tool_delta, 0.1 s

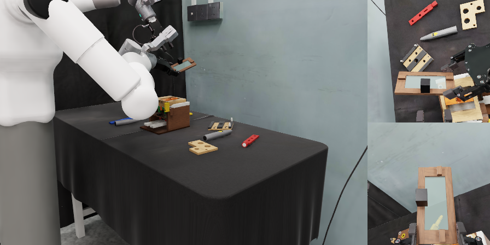R -44 108 1231, 56 26 79, 59 54 -60, 49. L -68 24 1284, 51 82 -27, -79 33 -52, 27. Camera 360, 0 26 97, 100 1 0

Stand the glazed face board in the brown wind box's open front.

R501498500500500500457 L518486509500492506501
